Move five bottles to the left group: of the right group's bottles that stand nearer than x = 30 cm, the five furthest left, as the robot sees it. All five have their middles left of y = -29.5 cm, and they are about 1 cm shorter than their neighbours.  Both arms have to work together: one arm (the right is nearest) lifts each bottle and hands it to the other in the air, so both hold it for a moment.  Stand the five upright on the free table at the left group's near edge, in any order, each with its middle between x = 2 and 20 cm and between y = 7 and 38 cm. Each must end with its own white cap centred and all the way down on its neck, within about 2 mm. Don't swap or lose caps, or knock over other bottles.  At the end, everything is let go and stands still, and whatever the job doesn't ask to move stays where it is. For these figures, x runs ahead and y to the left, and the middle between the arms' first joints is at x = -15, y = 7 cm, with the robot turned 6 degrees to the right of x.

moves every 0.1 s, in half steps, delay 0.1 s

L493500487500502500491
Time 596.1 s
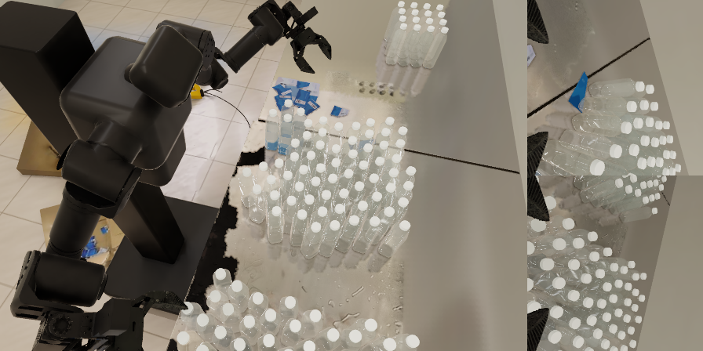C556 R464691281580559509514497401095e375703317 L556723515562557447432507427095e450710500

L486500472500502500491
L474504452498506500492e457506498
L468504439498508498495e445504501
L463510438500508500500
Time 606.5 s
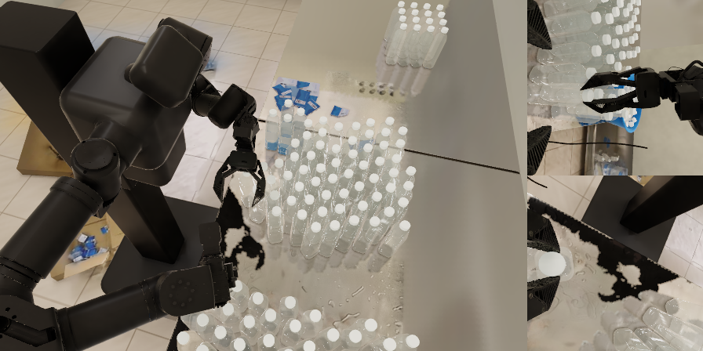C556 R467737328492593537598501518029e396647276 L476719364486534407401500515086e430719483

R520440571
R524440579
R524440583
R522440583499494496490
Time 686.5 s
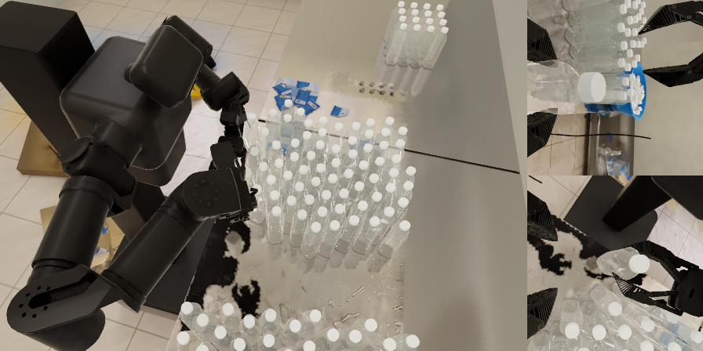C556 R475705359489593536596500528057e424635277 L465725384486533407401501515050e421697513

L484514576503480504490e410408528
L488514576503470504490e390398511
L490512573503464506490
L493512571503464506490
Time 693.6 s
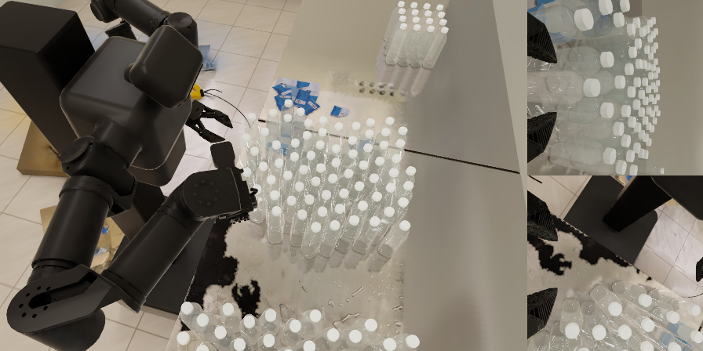C556 R475705359489593536596500528057e424635277 L467740452587534464461500408059e380650505

done
